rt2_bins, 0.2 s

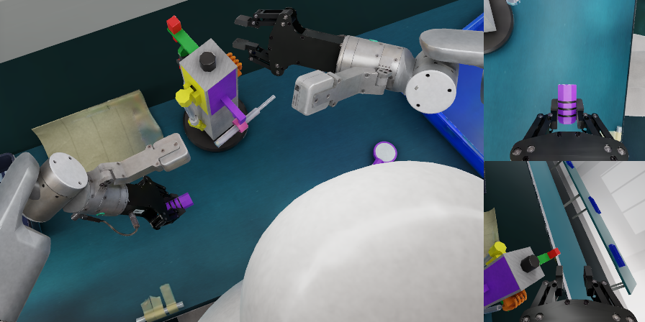R 428 -59 354, 65 74 -15, 54 -31 78, 26. L 293 128 114, -13 -52 -84, -97 -9 20, 21. Camera 86 84 1034, 25 -10 -96, -37 -93 0

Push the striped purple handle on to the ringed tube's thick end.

0 116 119 94 106 90 120 161 137 118 136 129 132 143 255
